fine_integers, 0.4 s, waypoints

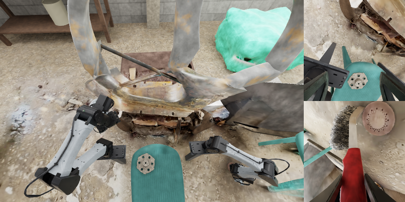R -102 -676 170, 31 -62 -72, 23 78 -58, 31. L 123 260 680, 21 -8 -97, 44 -88 17, 74. Camera -160 48 1379, 52 -3 -86, -5 -100 0
-10164,-67629,17013,1663,26025,-9132,3083,12285,25993,68025,29119,7105,2778,7380

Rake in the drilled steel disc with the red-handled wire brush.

-8313,-64982,16837,1623,25611,-8863,0,12307,25986,68020,29123,7093,2781,7386
